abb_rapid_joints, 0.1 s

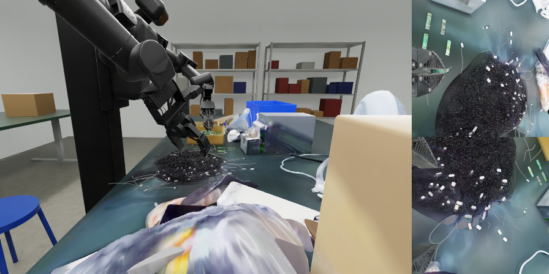R joints -31 -102 73 -133 -55 15 9, 289 -284 100, 32 45 -83, 81 -59 -1, 108. L joints -71 75 -102 -128 42 23 -24, 313 120 110, 9 -66 -74, -99 -14 0, 8. Camera 352 -943 323, -5 97 -24, 100 5 0
T_ROB_R: MoveAbsJ [-30.8,-102.1,73.2,-132.8,-55.0,14.7,8.9], vmax, fine, tool0;
T_ROB_R: g_MoveTo 108.0;
T_ROB_L: MoveAbsJ [-71.1,75.0,-102.1,-127.7,42.4,22.5,-23.7], vmax, fine, tool0;
T_ROB_L: g_MoveTo 7.8;

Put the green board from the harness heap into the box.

T_ROB_R: MoveAbsJ [-27.1,-106.0,74.5,-131.4,-59.0,9.6,5.6], vmax, fine, tool0;
T_ROB_L: MoveAbsJ [-70.4,78.6,-102.8,-124.9,40.0,16.6,-27.5], vmax, fine, tool0;
T_ROB_L: g_MoveTo 2.4;
